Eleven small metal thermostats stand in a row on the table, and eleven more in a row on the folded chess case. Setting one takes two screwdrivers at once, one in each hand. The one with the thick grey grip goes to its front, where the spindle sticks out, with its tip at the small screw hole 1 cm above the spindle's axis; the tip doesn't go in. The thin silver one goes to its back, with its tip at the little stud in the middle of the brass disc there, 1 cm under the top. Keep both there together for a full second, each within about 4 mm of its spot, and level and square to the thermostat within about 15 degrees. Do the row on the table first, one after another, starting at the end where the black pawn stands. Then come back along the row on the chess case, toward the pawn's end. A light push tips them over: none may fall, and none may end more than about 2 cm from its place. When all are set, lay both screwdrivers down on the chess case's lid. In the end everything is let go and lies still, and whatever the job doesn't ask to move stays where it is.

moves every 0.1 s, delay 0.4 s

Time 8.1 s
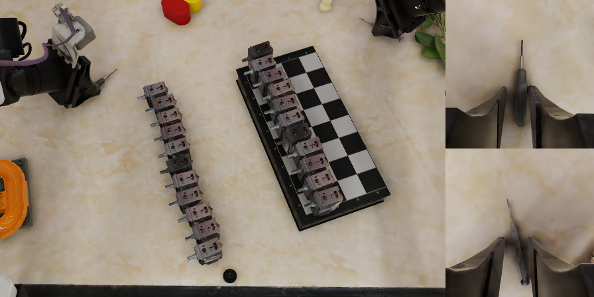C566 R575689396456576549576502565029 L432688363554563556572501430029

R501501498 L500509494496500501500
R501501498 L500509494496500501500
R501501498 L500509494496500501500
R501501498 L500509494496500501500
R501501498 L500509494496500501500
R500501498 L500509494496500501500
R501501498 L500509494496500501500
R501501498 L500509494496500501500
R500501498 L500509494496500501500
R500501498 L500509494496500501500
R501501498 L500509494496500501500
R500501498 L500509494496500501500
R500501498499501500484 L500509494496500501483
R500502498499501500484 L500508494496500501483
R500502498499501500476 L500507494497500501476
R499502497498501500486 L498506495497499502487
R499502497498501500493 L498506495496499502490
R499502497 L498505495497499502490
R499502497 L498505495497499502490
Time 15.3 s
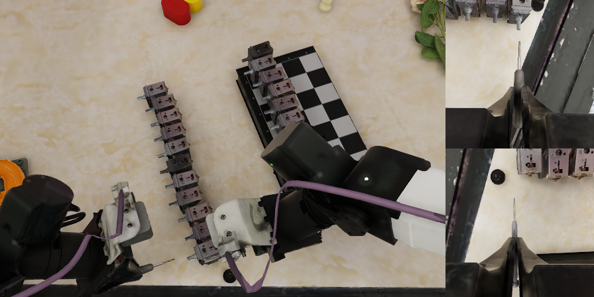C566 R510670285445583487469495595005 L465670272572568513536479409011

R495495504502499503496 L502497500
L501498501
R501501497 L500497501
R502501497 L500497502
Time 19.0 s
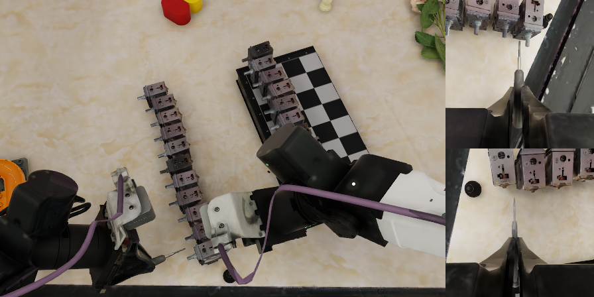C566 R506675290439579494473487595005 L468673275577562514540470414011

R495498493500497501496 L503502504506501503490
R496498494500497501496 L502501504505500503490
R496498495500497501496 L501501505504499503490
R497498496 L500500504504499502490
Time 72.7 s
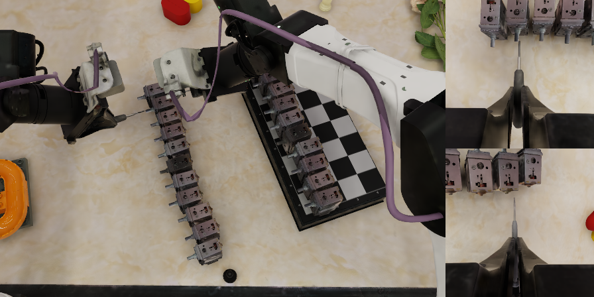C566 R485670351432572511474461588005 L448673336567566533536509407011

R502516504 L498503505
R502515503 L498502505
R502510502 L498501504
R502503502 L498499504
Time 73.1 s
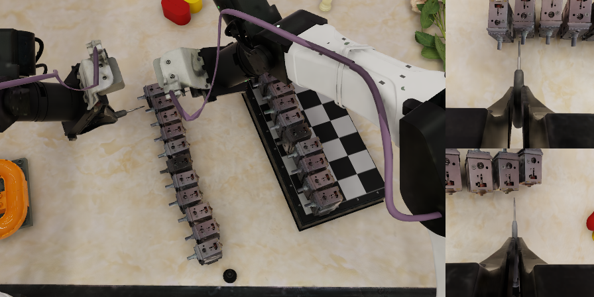C566 R485670352432572511474462589005 L448673338568565535537511408011

R501497502 L498498503
R499496501 L498499501
R499497501
R500497500
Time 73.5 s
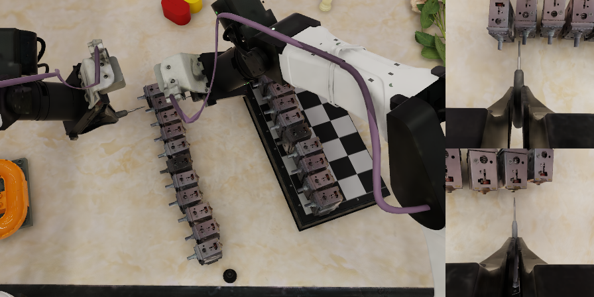C566 R486675352434574509472464589005 L448674338567565535537510408011

R500497500
R500498500
R500498500
R500498500
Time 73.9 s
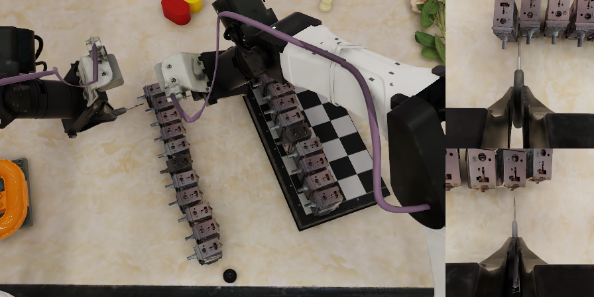C566 R486675352434574509472464589005 L448673339567565535538511408011

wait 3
R500498500
hold
R498498499 L504500498500501500490
R497498498500499501496 L507500497500502500490
R496498497 L509500497500503500490
R496499497 L511500496500504500490
R495498496 L511500496500504500490
R495498496500499501496 L512500496500504500490
R494498495 L511500496500504500490
R494498495 L510500496500503500490
R494498495 L508500497
R494498495 L508500497
R494498495 L507500497
R495498496 L507500497
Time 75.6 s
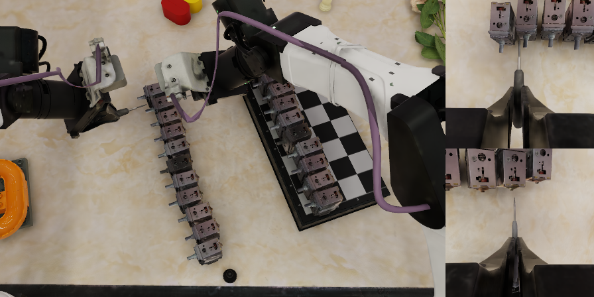C566 R486675352434574509472464589005 L449673339568565534537511408011

R497499498 L506500497
L504500498
hold
hold
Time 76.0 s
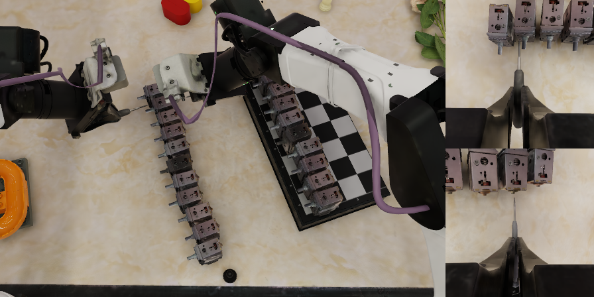C566 R485675351434574509471464589005 L450673339568565534536511407011

hold
hold
R502500499
hold
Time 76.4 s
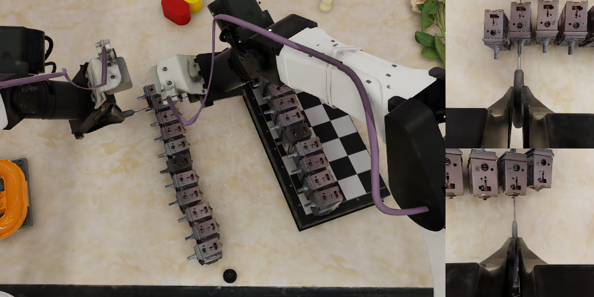C566 R484675351433574509471463588005 L451673338569565533535511407011

hold
hold
hold
hold
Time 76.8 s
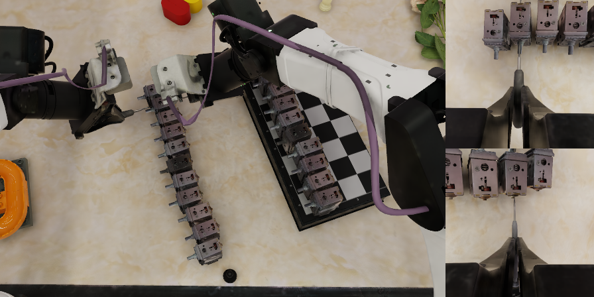C566 R484675351433574509471463589005 L451673338569565533535511407011

hold
hold
hold
hold
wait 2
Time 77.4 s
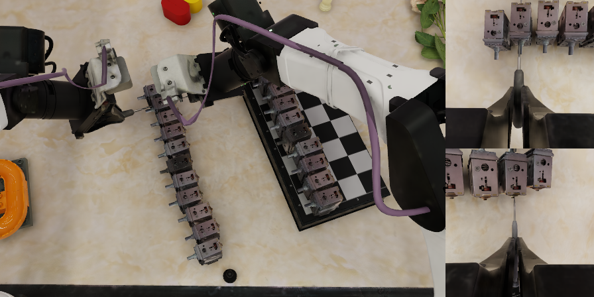C566 R484674351433574509471463588005 L451673338569565533535511407011

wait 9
R503501501 L492497499499501500490
R506501503500499499496 L484494497499502499490
R505501509 L478494502
R503500516501499500496 L476492509500501499490
R496499523503500500496 L480492520503499499490
R489499528505500501496 L487496526504499499490
R486507522504500500496 L493505521502498499490
R489516514 L497508520502498500490
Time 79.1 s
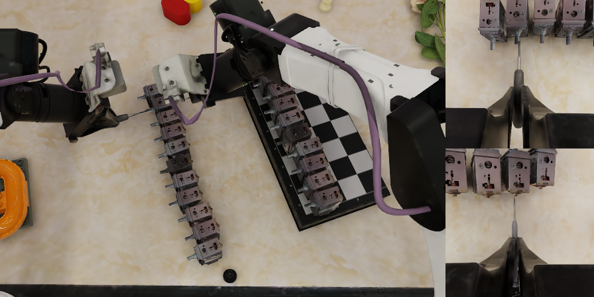C566 R485675351433574508471465589005 L448674337568566532535509407011

R493518508 L497504517503498500490
R493514507 L497502515
R494511507 L496503511
R494510506 L496504509
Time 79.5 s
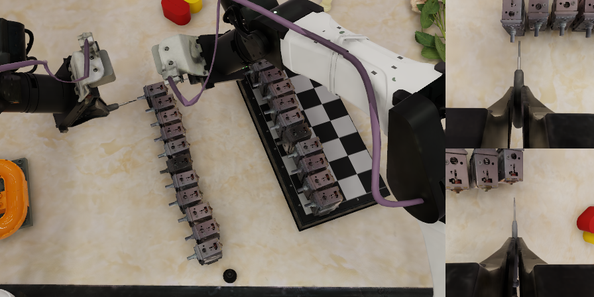C566 R484670357431572512474461588005 L445673341567565535536512407011

R494511506 L496505508
R495513505 L496505507
R496512504 L496504506
R497509502 L497500506
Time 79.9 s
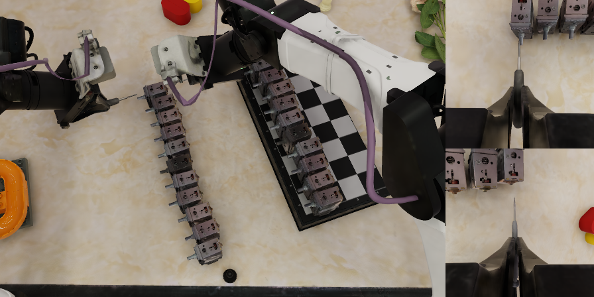C566 R484671358432572512474461588005 L445672343567564537537515408011

R498503502 L497496506
R499497502 L498497504
R500496502 L498499501
R501497501 L498501499
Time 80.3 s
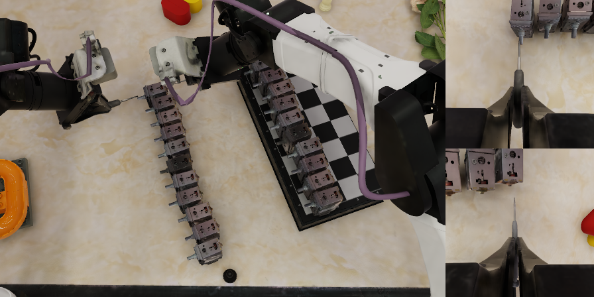C566 R483674359432573511473462588005 L445674344567565536537513408011

R501497501 L498501499
R500498501 L499501499
R500497501 L500501499
R500497501 L500501498
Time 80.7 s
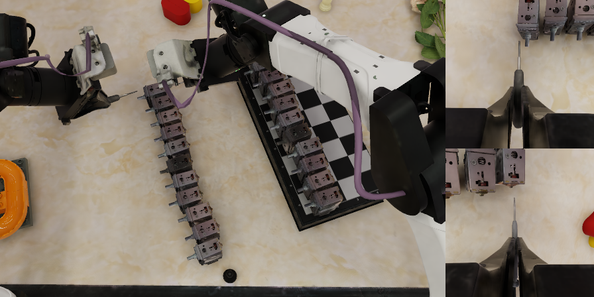C566 R482675359433574511472461588005 L445673346567564537537515408011

R500497501
R500498500 L500501498
R500498501 L500501498
R500498501 L500501498
R500498501 L500501498
R499498499 L503501498499501500490
R497498498 L506501497
R496498497500499501496 L508501497499503500490
R495498496 L511501496499503500490
R494498495 L510501496499503500490
R493498494 L511501496500504500490
R493498495 L511501496500504500490
R494498496 L511501496500503500490
R496498497 L510501496499503500490
R497498498 L509501497
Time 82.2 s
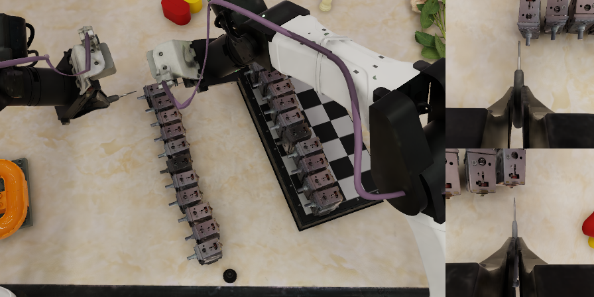C566 R482675359433574511472461588005 L444673346567564537537515408011

R497498498 L507501497
R497498498 L507501497
R498498498 L507501497
R498499498 L506501497
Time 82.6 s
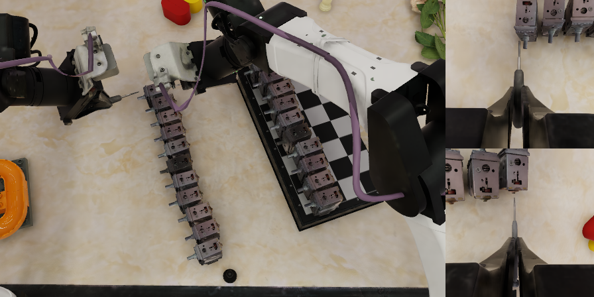C566 R481675358433574511471461588005 L445673345567564537536515408011

L504501498
hold
R502500498
R502501498
R502500498
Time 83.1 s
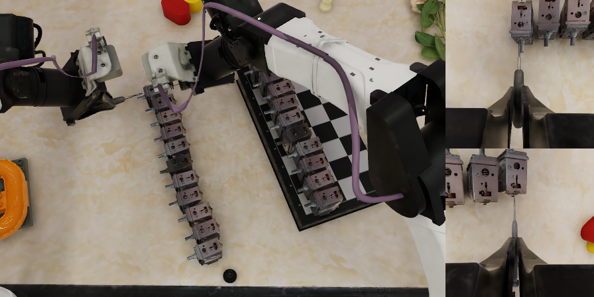C566 R480675358433573511471460587005 L447674345568565535535514407011

R501499499 L500498501
R501498500 L500498501
R501498500 L500498501
R501498500 L500498501
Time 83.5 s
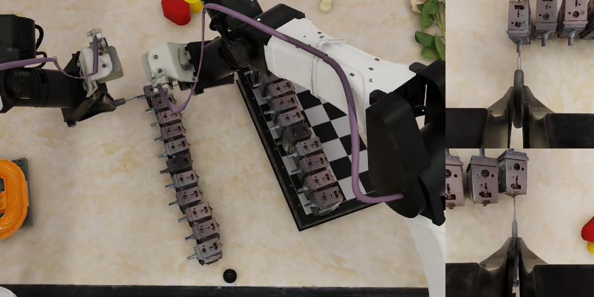C566 R480675358433573511472461587005 L447674344568565534535513407011

R501498500
hold
hold
hold
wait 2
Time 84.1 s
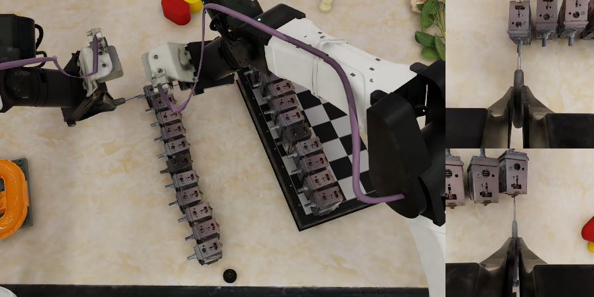C566 R480675358432573511472461588005 L447674344568565535535513407011

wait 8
R502492500 L496494499
R504483501 L492487498
R506460502 L492470498
R507435506502499501496 L494453497
R513416511503498502496 L510448502500499498490
R522410512504498503496 L526452505499498498490
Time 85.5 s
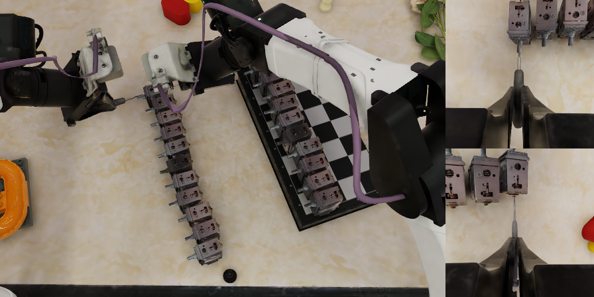C566 R480675357433573510472462588005 L447674344568565534534513407011

R545437512 L543474506495498498490
R562468511498497499496 L555493506492498498490
R572493511496496498496 L556503509491496498490
R573501515497496498496 L553510516491494499490
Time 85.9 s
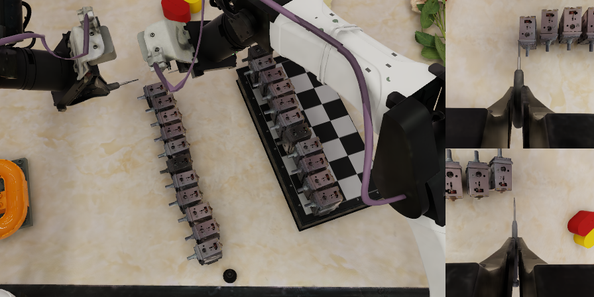C566 R482660359433573511472461588005 L447661347568564536533517407011

R568506516499494500496 L552509522493492499490
R562508515501493501496 L554505526496492499490
R550515512502492502496 L549502526498492499490
R539524510502493503496 L543502524499493499490
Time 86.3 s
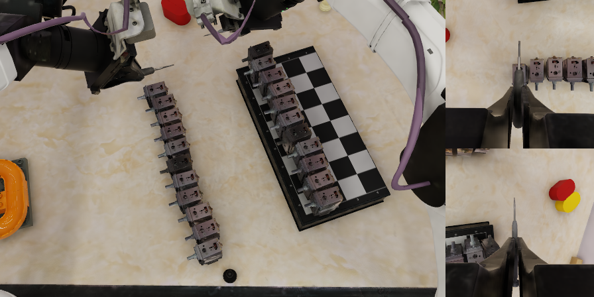C566 R501648365433573513474461588005 L465655347571564530530512405011

R523527505500493503496 L529502521500493500490
R512525502499493502496 L519503517500494500490
R501512503502494503496 L509503514501494500490
R496510502501495503496 L504503511501495500490
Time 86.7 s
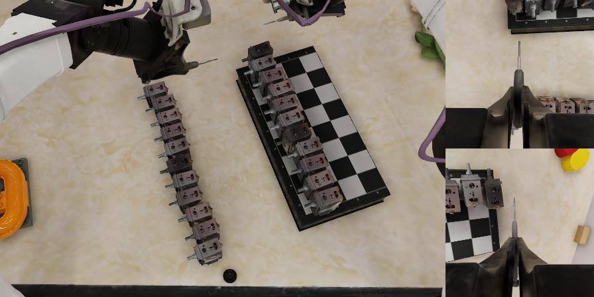C566 R524650372434574513474461589005 L483656352570565528531507405011

R495511501499496503496 L502504509501496500490
R495509502499497503496 L501503509501497499490
R495509502499497502496 L502503509501497499490
R495509502499498502496 L502503509501497499490
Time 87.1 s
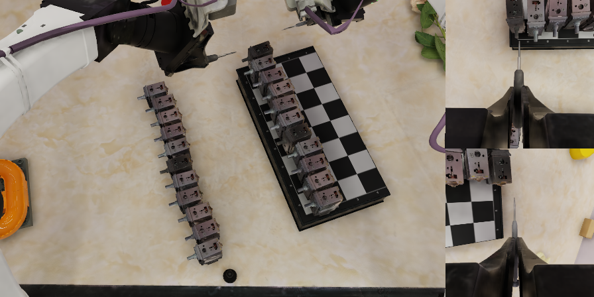C566 R530654372434574512472461588005 L489656354569566529533507406011

R496509502 L502503508
R498509502 L501501506
R499508502 L501499504
R499506502 L500498502
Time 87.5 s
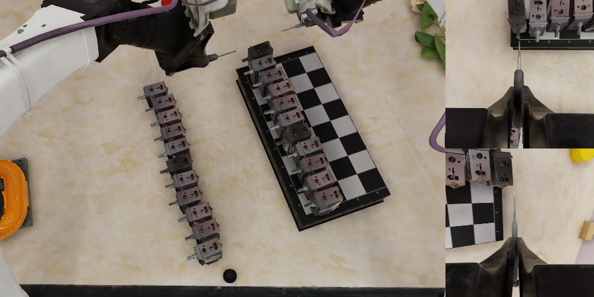C566 R530654372433573511471460587005 L489657355569566530534506406011

hold
R500498501
R500497501
R500497500
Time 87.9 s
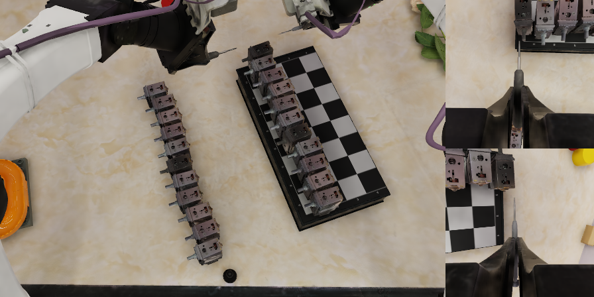C566 R529657372432573509470461587005 L489657357568566532537507407011

R500497500
R500497500
R501497500
R501497500
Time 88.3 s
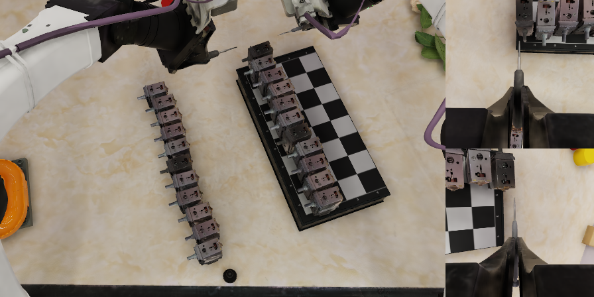C566 R529657372432573509470461587005 L489657357569565532537507407011

R501497500
R500498500
R501504500 L501505503
R502510501 L503510507500499501490
R503517501 L504517509500498501490
R503525499499501500496 L504523510499497501490
R502523498 L503520507500497500490
R502517499 L503516504
R501507501 L502511501
R501503500 L501511498
R502501499 L500513495497499501490
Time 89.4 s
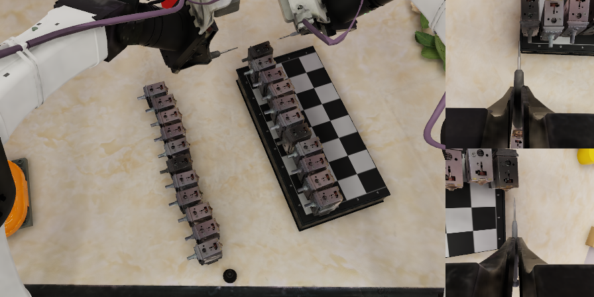C566 R529662372432573509470462587005 L490661359568566533538507408011

R502502497 L499514494497499501490
R502502496 L499514493497499501490
R502502496 L499513494497499501490
R502501496 L500509495
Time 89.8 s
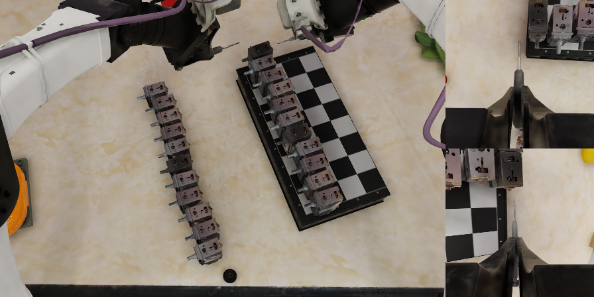C566 R528665373432573510470460587005 L491661361568564535539509408011

R501497498 L501502499
R501495500
R500493500
R500493500
